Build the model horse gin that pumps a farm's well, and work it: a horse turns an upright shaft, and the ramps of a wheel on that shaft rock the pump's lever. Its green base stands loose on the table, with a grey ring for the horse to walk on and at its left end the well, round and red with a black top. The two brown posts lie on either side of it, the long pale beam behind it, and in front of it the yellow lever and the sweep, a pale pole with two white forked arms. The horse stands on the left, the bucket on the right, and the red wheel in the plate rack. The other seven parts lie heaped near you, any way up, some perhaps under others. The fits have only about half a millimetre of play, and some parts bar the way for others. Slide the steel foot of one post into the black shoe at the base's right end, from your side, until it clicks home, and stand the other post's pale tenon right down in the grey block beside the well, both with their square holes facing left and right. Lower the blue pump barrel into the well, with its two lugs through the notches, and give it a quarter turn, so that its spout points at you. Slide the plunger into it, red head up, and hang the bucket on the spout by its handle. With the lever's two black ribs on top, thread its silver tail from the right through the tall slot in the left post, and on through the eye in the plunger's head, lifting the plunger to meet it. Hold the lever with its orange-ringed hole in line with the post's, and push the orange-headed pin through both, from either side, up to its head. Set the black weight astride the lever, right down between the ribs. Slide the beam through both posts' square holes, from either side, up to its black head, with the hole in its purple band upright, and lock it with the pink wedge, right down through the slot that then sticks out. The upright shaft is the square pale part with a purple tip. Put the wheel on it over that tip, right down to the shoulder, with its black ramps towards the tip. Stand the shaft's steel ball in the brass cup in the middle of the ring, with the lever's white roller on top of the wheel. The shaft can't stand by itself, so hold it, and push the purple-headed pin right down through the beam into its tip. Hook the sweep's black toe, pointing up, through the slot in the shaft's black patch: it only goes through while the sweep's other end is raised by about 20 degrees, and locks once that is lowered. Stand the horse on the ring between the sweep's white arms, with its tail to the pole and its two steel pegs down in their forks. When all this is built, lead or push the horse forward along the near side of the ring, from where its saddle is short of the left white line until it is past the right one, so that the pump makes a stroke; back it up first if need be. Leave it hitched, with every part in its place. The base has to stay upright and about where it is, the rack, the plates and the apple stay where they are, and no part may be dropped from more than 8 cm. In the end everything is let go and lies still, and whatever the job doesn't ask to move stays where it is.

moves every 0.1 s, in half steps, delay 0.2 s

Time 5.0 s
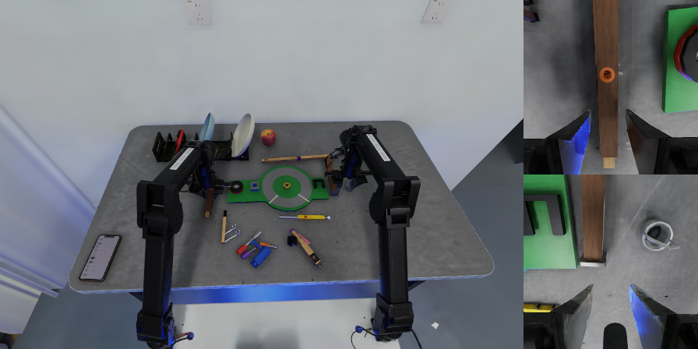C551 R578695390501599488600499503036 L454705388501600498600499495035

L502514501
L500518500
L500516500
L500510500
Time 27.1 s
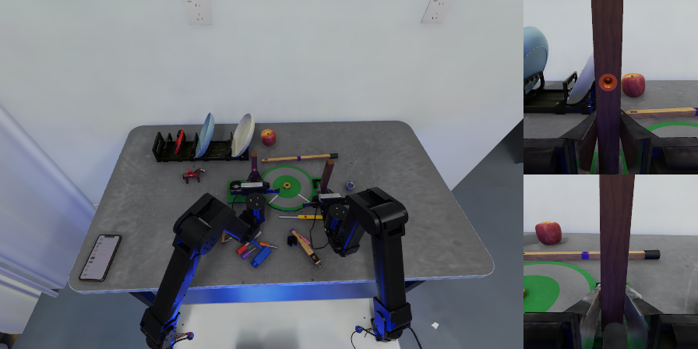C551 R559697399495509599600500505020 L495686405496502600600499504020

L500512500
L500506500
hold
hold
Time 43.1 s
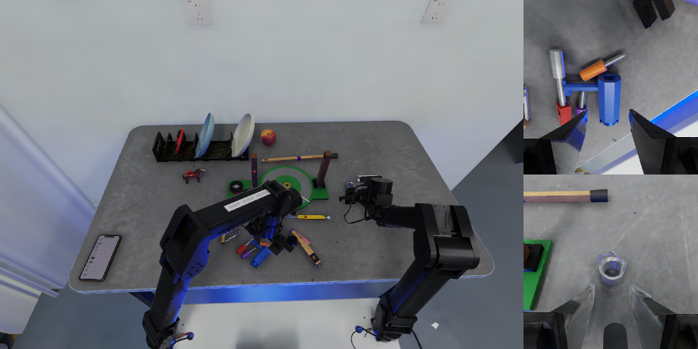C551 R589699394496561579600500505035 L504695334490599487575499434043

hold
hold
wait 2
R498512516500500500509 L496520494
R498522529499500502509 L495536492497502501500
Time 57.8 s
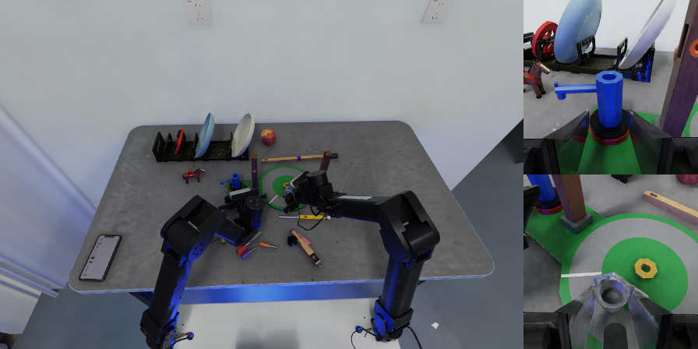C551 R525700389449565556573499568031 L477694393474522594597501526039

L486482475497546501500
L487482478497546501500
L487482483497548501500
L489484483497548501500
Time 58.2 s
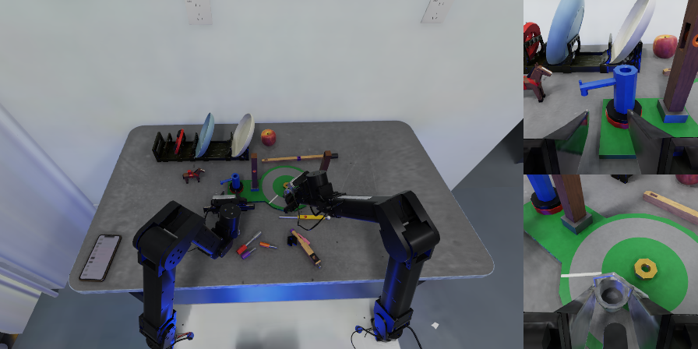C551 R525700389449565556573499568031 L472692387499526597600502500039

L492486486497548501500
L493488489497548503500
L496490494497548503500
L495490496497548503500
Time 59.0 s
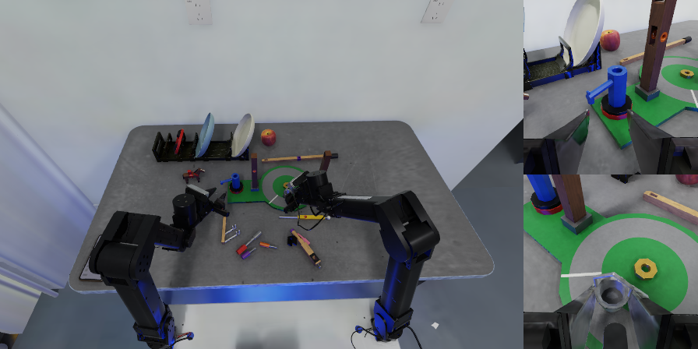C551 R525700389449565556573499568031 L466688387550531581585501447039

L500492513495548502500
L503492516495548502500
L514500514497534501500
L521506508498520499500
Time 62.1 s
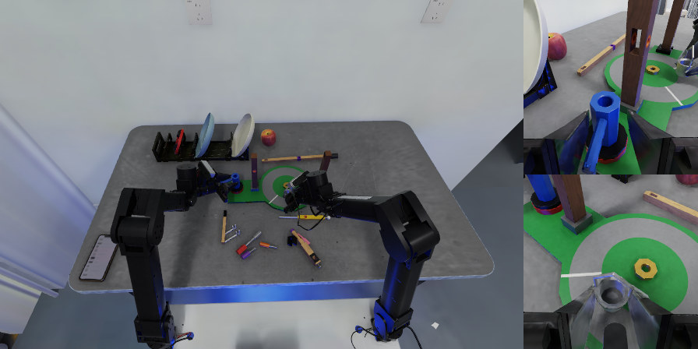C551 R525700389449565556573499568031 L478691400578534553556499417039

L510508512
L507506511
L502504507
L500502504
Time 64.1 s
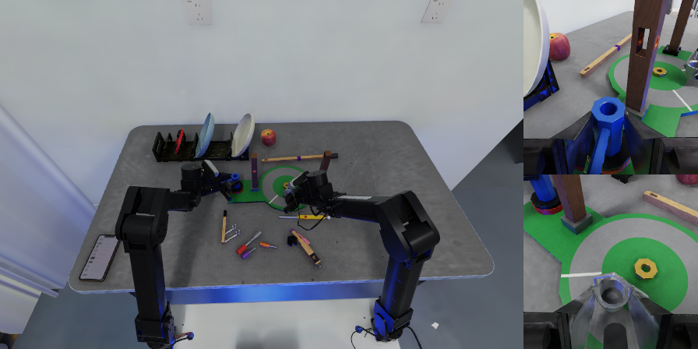C551 R525700389449565556573499568031 L480692403573535559563500422030

L497500503498460499490
L497500503499460497490
L497500503499458497490
L495500502499458497490
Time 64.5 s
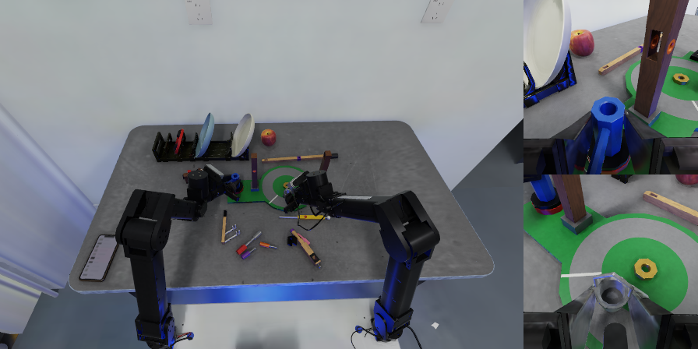C551 R525700389449565556573499568031 L479692403556535575580500440030

L495500502498458499490
L496500500498460499490
L496500500499460497490
L496502500499458497490
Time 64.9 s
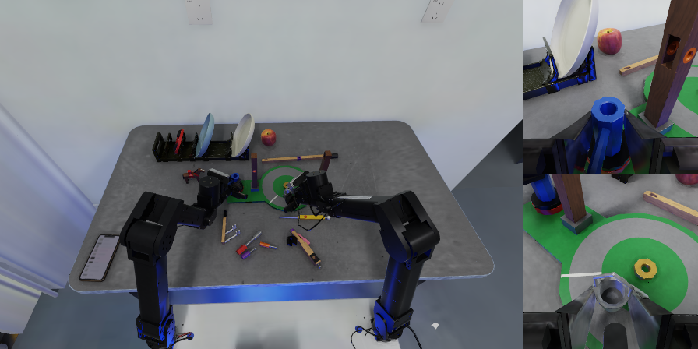C551 R525700389449565556573499568031 L479692404535535587593500463030

L496500500499458497490
L496500500499460497490
L496500500499460497490
L496502500498460499490
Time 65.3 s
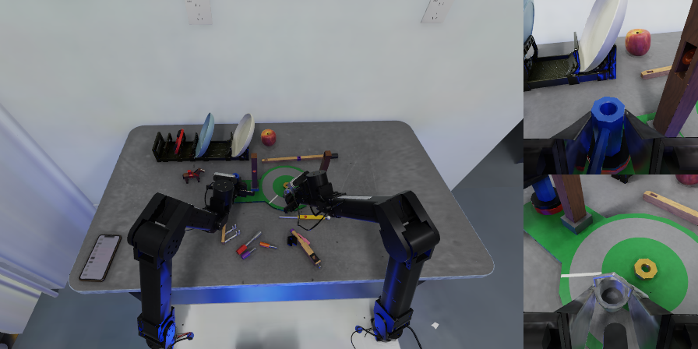C551 R525700389449565556573499568031 L478692404511535593599500488030

L494500498500458500490
L494500498501460498490
L494500498499462497490
L496500499499464497490
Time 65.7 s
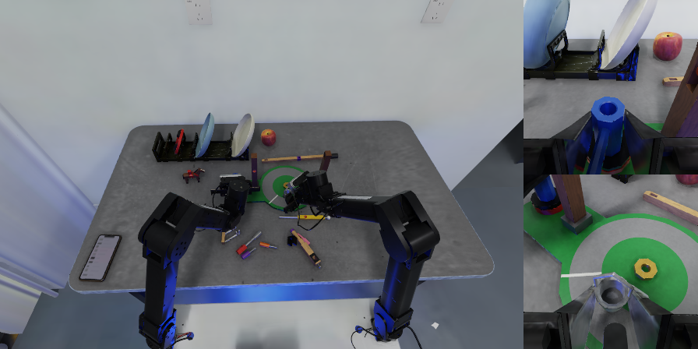C551 R525700389449565556573499568031 L477692404486535593599501514030

L498502499499478497490
L498502499501490498490
hold
hold
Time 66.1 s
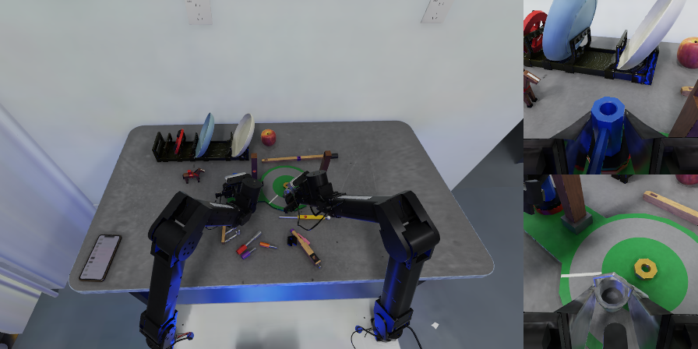C551 R525699389449565556573499568031 L477692404473535590596500529030

hold
hold
L500500500499500502514
L500500500499500502512
L500500500500500500510
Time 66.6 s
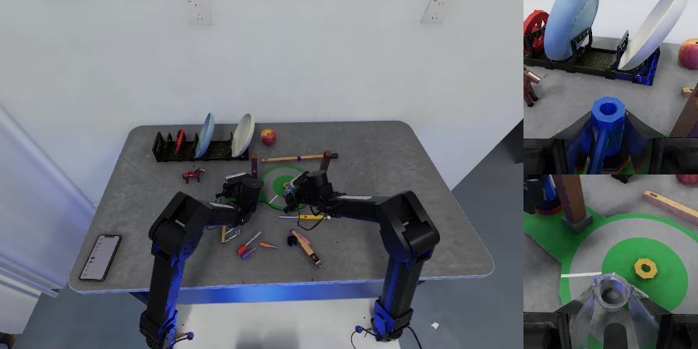C551 R525699389449565556573499568031 L477692404472535590595500530030

hold
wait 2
L508488479
L514480456
L501470441494504500500
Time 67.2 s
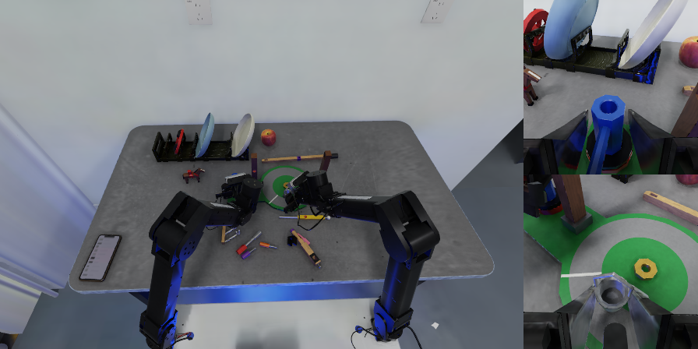C551 R525699389449565556573499568031 L477692403472535589595500530040

L478466439487508501500
L475476457489506500500
R481500495500506500490 L472482460487510501500
R461498490499512502490 L462484452482514502500
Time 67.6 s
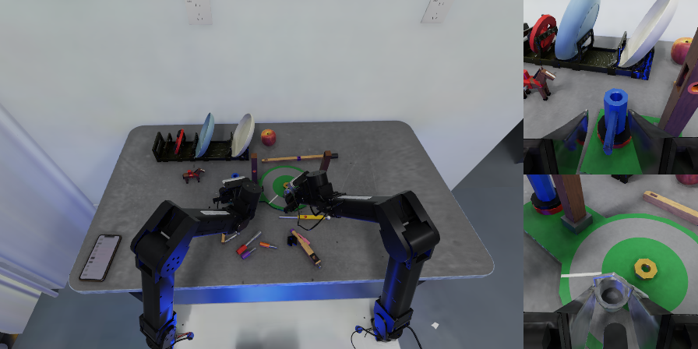C551 R525699389449565556573499568031 L476684393476538589596500526040

R455496490499514502490 L461476456483512500500
R450496490499520502490 L460480453481514499500
R443500487500526500490 L457486448478516502500
R444500486500524500490 L459488451480516503500
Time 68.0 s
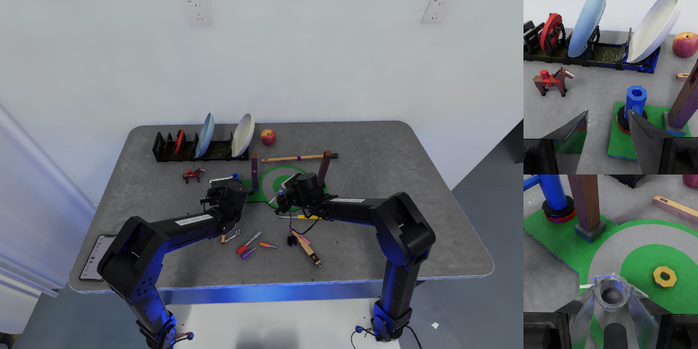C551 R516698387452565559577499563031 L469680385483547587598501519040

R445500488497526501490 L459492449480516501500
R444502490497528501490 L455496443478518501500
R446504484498526499490 L459494449480518501500
R447506482498526499490 L460498447478518502500
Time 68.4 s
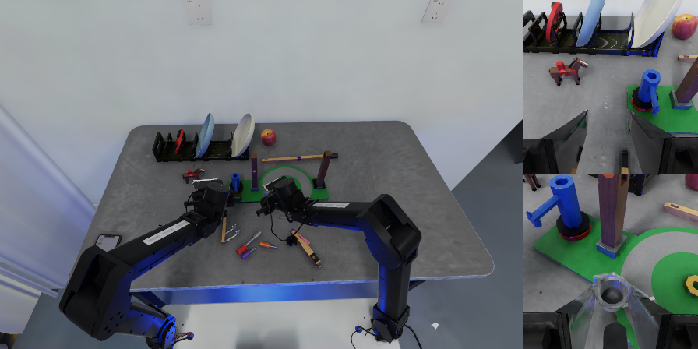C551 R502697384460564566585500552031 L460676375491557582600502510040

R445504486498528499490 L458502442478520502500
R450504486498526499490 L459504444478518501500
R455506488496524499490 L467508451480516501500
R462508492497522497490 L473510458485514501500
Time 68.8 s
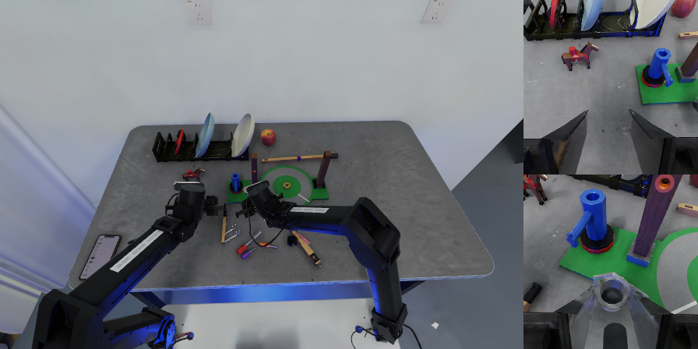C551 R489696380468563570591501541031 L451674366498566575600502500040

R469508493499520497490 L477508464487512500500
R477510492500518496490 L483506472489512500500
R488508498500514496490 L490504481493510502500
R495510507500510496490 L497500490497506501500
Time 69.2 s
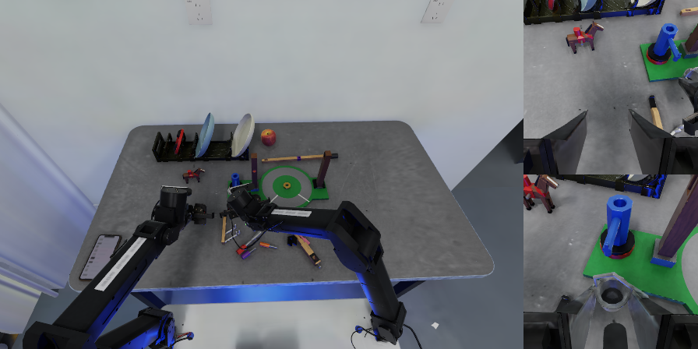C551 R481696378475564573595502531031 L446676359503572569600502494040

R500510517499508497490 L500496496
R502512518501506498490 L501496496
R504510518501506496490
R502510518501506496490
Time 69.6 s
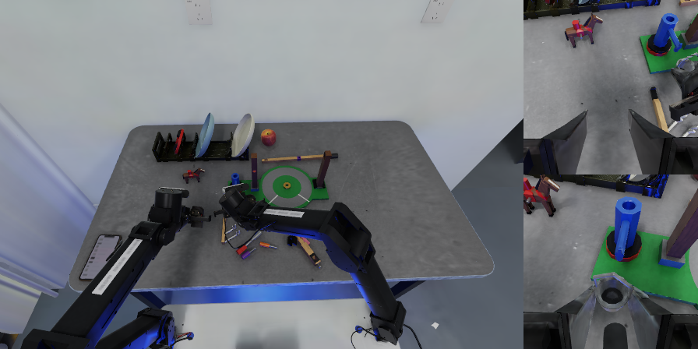C551 R478696380477564573596502528031 L445676358504573568600503492040

R501508520500506496490
R504510518500506496490
R507512511500506496490
R509512505
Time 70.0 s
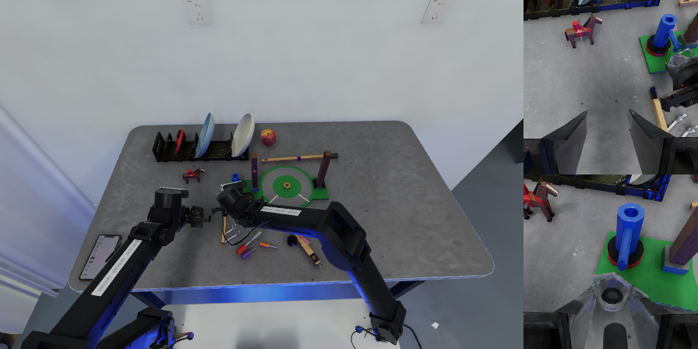C551 R477696382478564574596502527031 L446676358504573568600502491040

R509510503
R509508503
R509508503
R508506503
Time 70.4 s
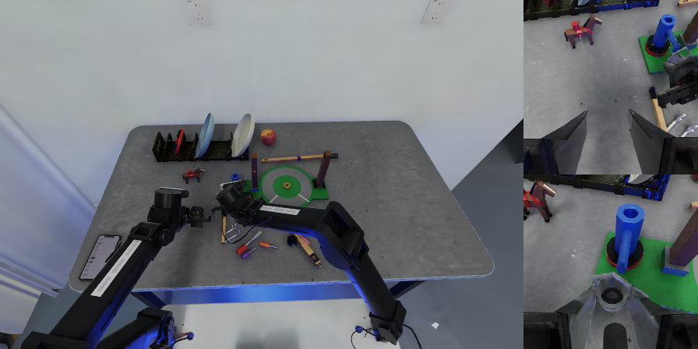C551 R477697383479564574596501526031 L446675358504573568600502491040

R506504502
hold
hold
hold
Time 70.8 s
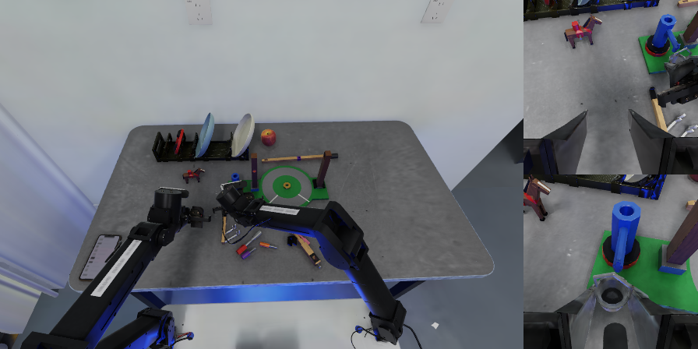C551 R478697383481564574597500525031 L446675358504573568600502491040

hold
R499502515
R499502525499498502490
R499502521
R494500517
R489498513
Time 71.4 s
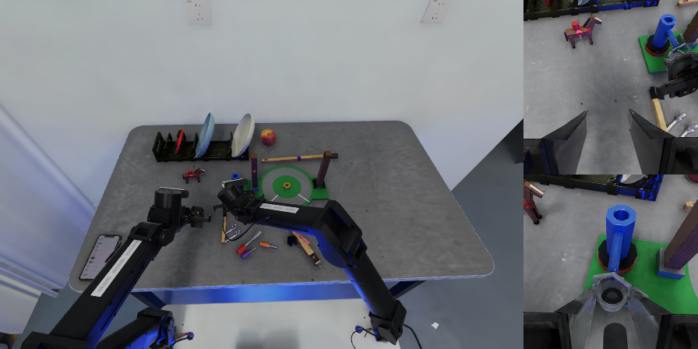C551 R479698387481565574597501524031 L446676358504573568600502491040

R493498514
R494500515
R495502509
R495508502
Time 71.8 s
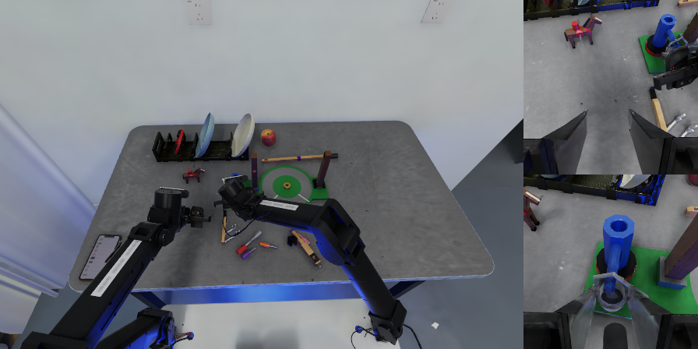C551 R478698390481564574597502524031 L446676358504573568600502491040

R496512500
R494510500
R494506500
R494502500
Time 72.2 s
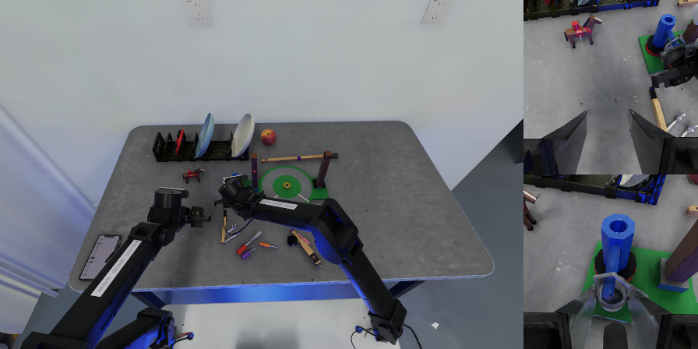C551 R478700390481565574597501524031 L446676358504573568600502491040

R496500500
R496500499
R496500499
R496500499
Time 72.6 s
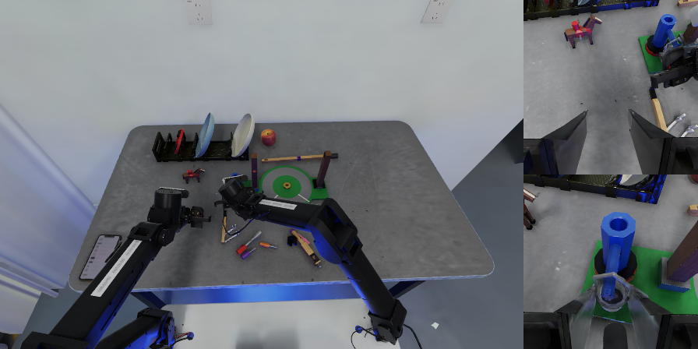C551 R478700391481565574597501525031 L446676358504573568600502491040

R496498499
hold
hold
R498498499500500500514 L517506494492508504472
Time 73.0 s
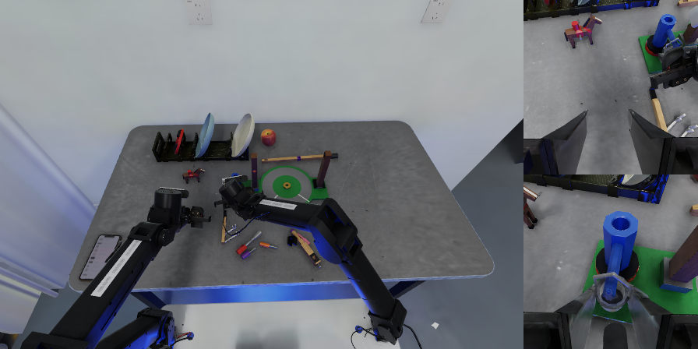C551 R478700390480565574597501525031 L446676358504573568600502491040

R498498499500500500512 L535510485485516507472
R508482479500500500510 L550512480479522511484
R515468459 L556514476475526514500
R536462456498500499500 L551516476475524514500
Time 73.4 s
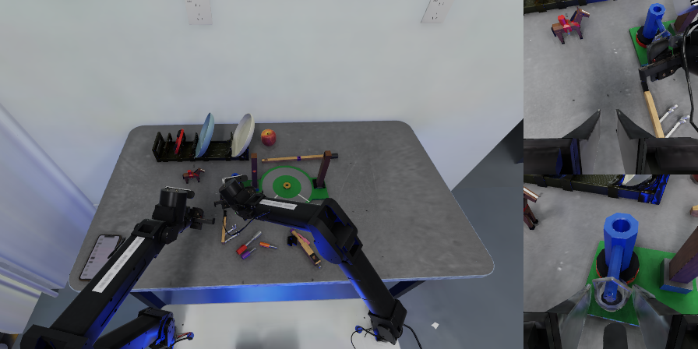C551 R478700389480565573597501526041 L452677356508578562598504481013

R556466463 L547514477476522513500
R560478477496502499500 L535510481481518510500
R558482481 L534510483483516511500
R565482479496500500500 L536510483483518511500
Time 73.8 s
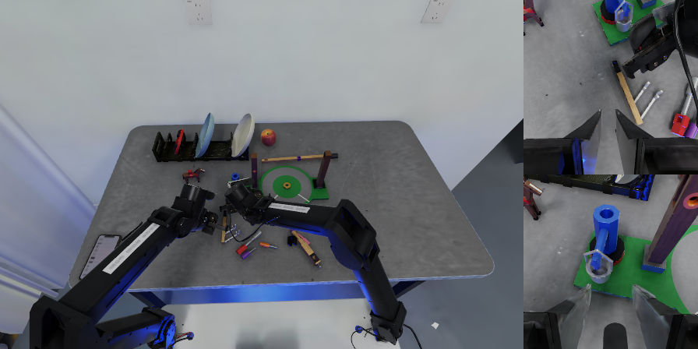C551 R486693382480566572596500526042 L462680351511587548594507465013

R570482479494500500500 L538510484483518511500
R569480481 L537510482483518511500
R570484477494498498500 L539510480481518510500
R568484478 L537510482481518510500
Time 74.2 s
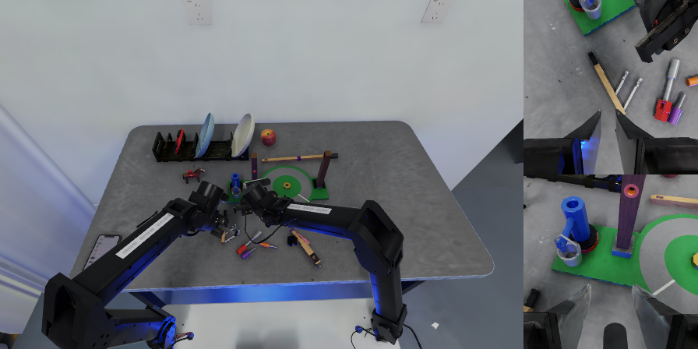C551 R499690377480568570597501526042 L470682348511593536588508453013

R570482479494498498500 L537510482481520510500
R570484477494498498500 L539510480481520510500
R570484477494500498500 L540510479481520510500
R571486475494498498500 L538510478481520510500
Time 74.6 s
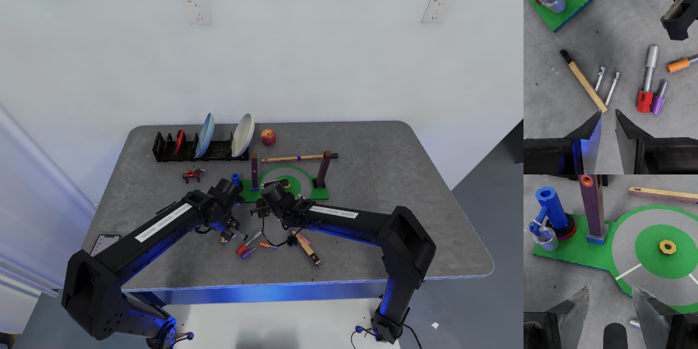C551 R513687373480571568596501527042 L477684345508597524581508442013

R573486476493498495500 L538512478479520509500
R571486475493498495500 L538512478479518509500
R570486473492498497500 L538512478479518509500
R572488473492498497500 L538512478481520510500
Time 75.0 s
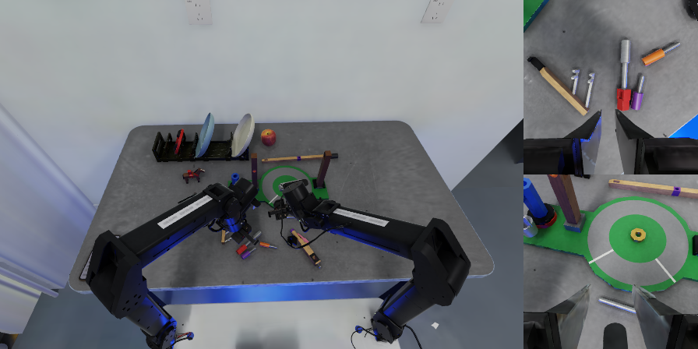C551 R526684369481573566596501527042 L486686342505599512573505431013

R571486475494498498500 L536512477481520510500
R572488473495498496500 L526528482485514507500
R567488474492498497500 L514542486487510506500
R560490475492496497500 L510546491492506505500
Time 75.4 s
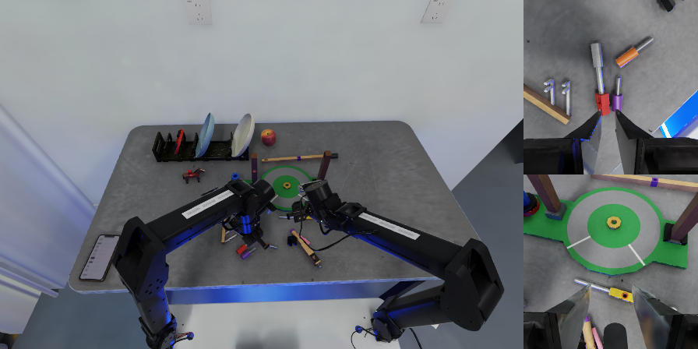C551 R540681364481575564596501527042 L493689339501600501564500423013

R544492480494496498500 L509536493495506502500
R534494483 L504518495
R531494486 L501506498
R528496487496498499500 L499504497
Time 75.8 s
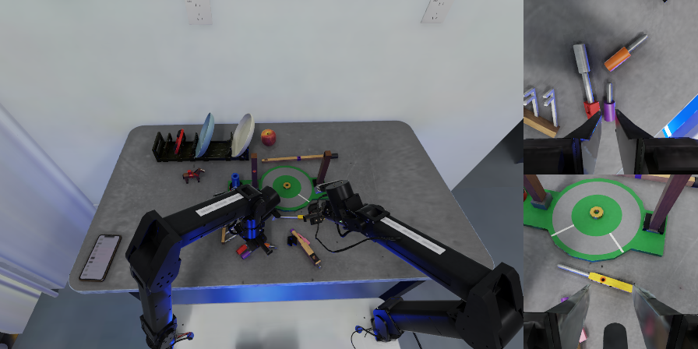C551 R549679361482577561596500528042 L494696338499600498561499421013

R522496487 L499504497
R517496487 L497502497
R516496491 L498502495
R516498491 L499502497
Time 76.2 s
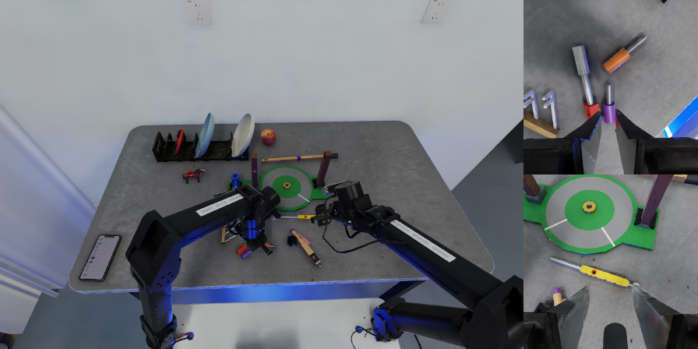C551 R553678359482578560596500529042 L494696338499600498561499421013

R516496491
R516496491498500499500
R509498493
R504500495
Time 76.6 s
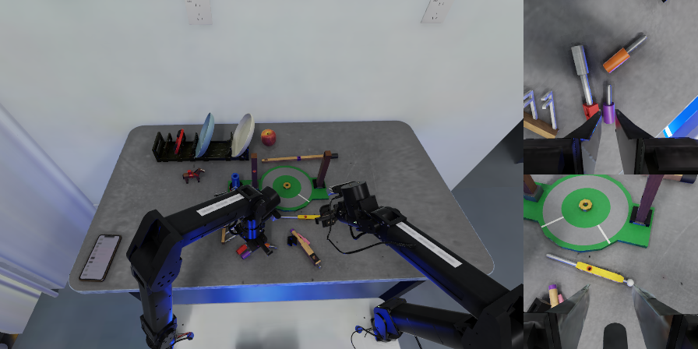C551 R556677358482578560596500529042 L494696338499600497561499421013

hold
hold
hold
hold
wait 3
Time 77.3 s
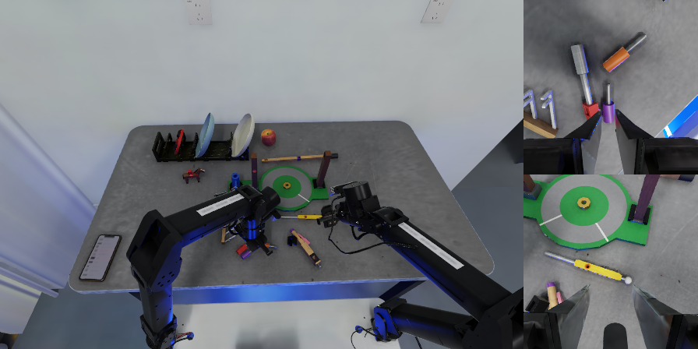C551 R557677358482578560596500529042 L494696338499600497561499421013

hold
L500520500
L498536499503500499500
L500534500
L503526503
L501526503
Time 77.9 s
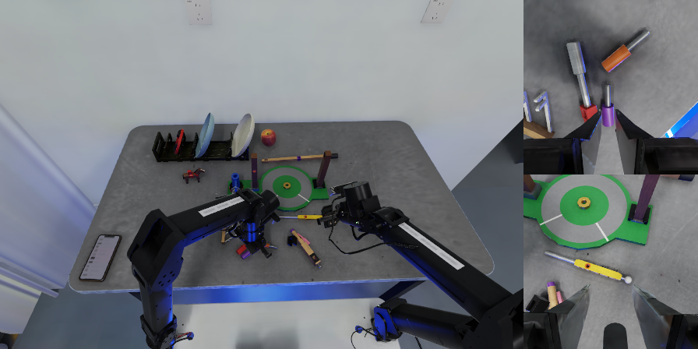C551 R557677358482578560596500529042 L494701337499600497561498421013

L500526500
L499520502503500499500
L499514502
L499514502
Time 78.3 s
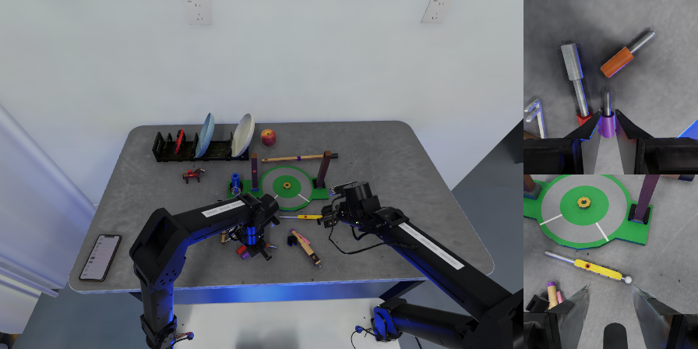C551 R557677358482578560596500529042 L494705337499600498561499421013

L499514502
L500518500
L500516500
L499510502
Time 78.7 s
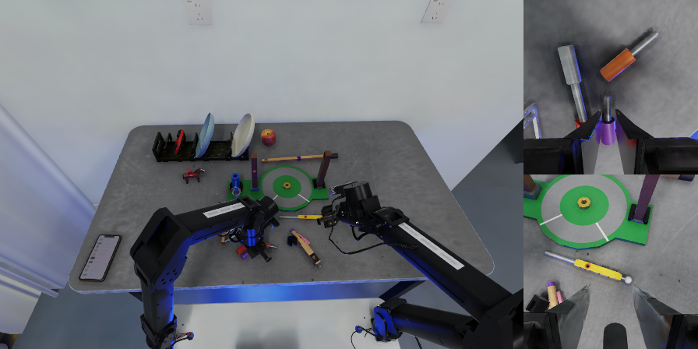C551 R557677358482578560596500529042 L494707337500600498561499421013

L499504502
hold
hold
hold
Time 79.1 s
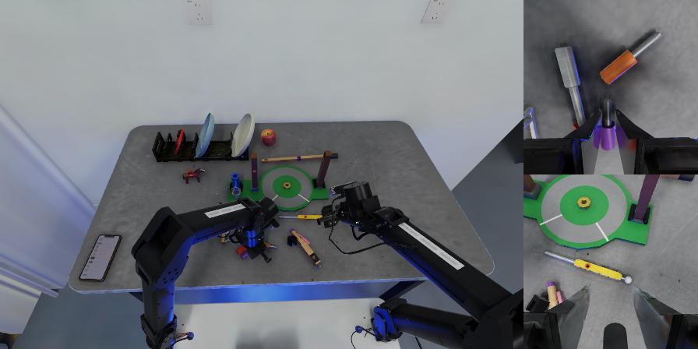C551 R557677358482578560596500529042 L494708337500600498561499421013

L498502499500500500486
L498502499500500500486
L500500500500500500494
L500500500500500500494
L500500500500500500494
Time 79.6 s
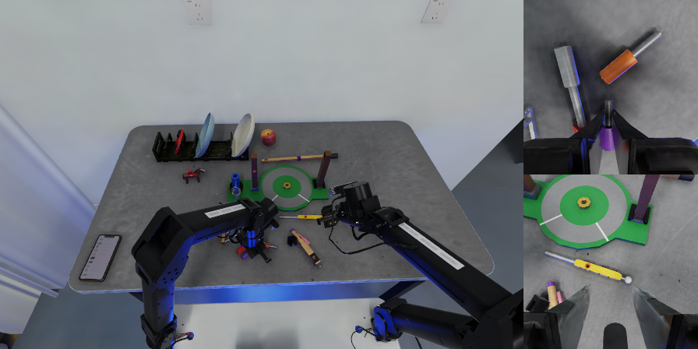C551 R557677358482578560596500529042 L494708337500600498561499421006

L498476499
L498452499
L473442503500488500494
L447450506499478502494
L450468503499480504494
L446480501499478502494
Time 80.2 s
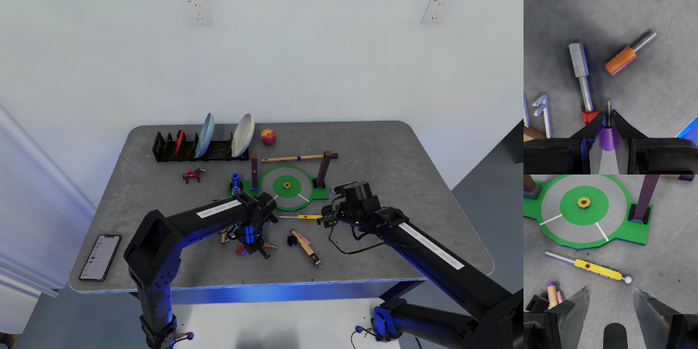C551 R557677358482578560596500529042 L490700338501600499566499425006

L437486504499474502494
L440488506499474502494
L440496506499474502494
L434502505500472500494
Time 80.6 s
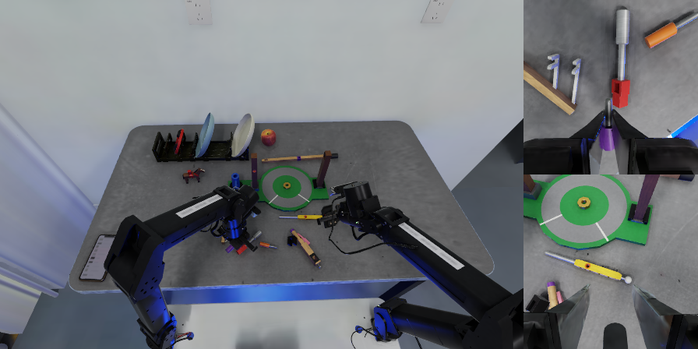C551 R557677358482578560596500529042 L479697340499600499576500436006

L444502507500474500494
L450510507502478501494
L454516509502478501494
L454516509502480501494
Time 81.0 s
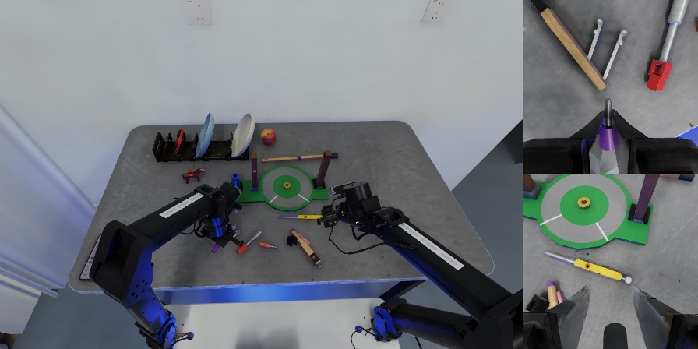C551 R557677358482578560596500529042 L467698340499600498585500448006

L465512508503484499494
L481504506503490499494
L490508505502494501494
L492512504
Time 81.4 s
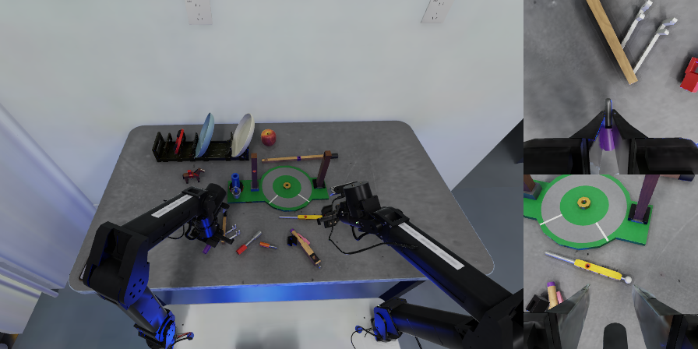C551 R557677358482578560596500529042 L460701341499600498591500458006

L490516503502496501494
L492514505502494501494
L492512505
L492512504
